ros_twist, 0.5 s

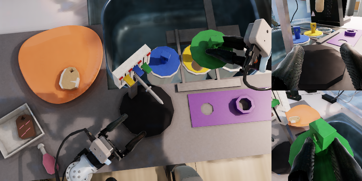R 353 -186 236, 58 73 -36, 77 -63 -2, 20. L 263 26 77, 43 -90 7, -90 -43 0, 53. Camera 163 45 803, 25 -7 -97, -28 -96 0

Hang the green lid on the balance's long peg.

right_twist: {linear: {x: -0.087, y: 0.095, z: -0.028}, angular: {x: -0.01, y: 0.00, z: 0.40}}
right_gripper: {position: 0.008}
left_twist: {linear: {x: 0.000, y: 0.000, z: 0.000}, angular: {x: 0.00, y: 0.00, z: 0.00}}
left_gripper: {position: 0.054}
